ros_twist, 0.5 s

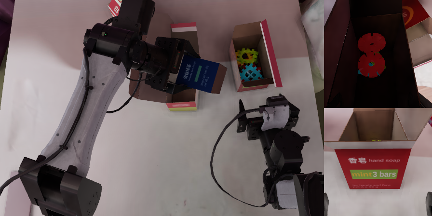R 391 -180 55, 93 15 -33, 16 -99 0, 98. L 417 -1 203, 4 -68 -73, 92 -26 30, 65. Camera 160 -14 873, 25 10 -96, 4 -99 -10

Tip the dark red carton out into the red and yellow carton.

right_twist: {linear: {x: 0.000, y: 0.000, z: 0.000}, angular: {x: 0.00, y: 0.00, z: 0.00}}
right_gripper: {position: 0.098}
left_twist: {linear: {x: 0.013, y: 0.031, z: 0.022}, angular: {x: -0.39, y: 0.15, z: 0.04}}
left_gripper: {position: 0.060}
